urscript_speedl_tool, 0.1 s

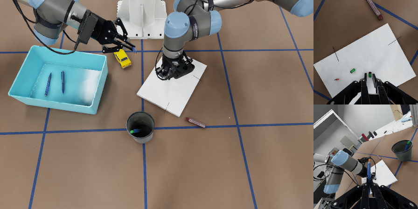R -65 576 483, 86 49 -16, -48 66 -58, 9. L 88 776 491, 0 100 0, -86 0 -50, 24. Camera 802, 4 91 41, 100 -5 0

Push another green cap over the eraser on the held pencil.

speedl(in_tool([0.000, 0.000, 0.000, 0.00, 0.00, 0.00]), a=5) # right
rq_move(254) # right
speedl(in_tool([0.000, 0.003, -0.021, -0.02, -0.03, -0.08]), a=5) # left
rq_move(255) # left
